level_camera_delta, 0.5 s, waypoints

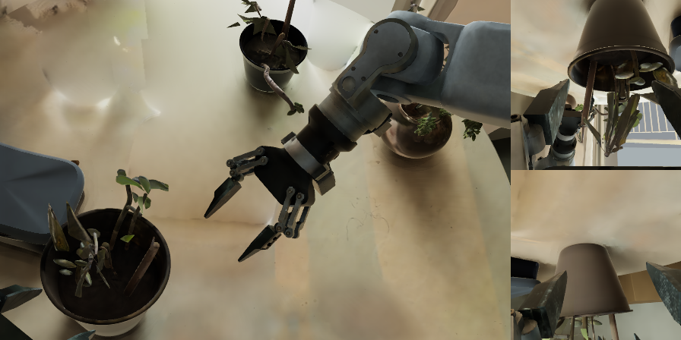R 57 761 420, -61 64 -46, 60 0 -80, 71. L -112 686 276, 40 71 58, -82 0 57, 71. Camera 845, 10 82 56, 99 -12 0

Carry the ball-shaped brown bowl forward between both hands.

R587492508503520492499 L527447528509521502499
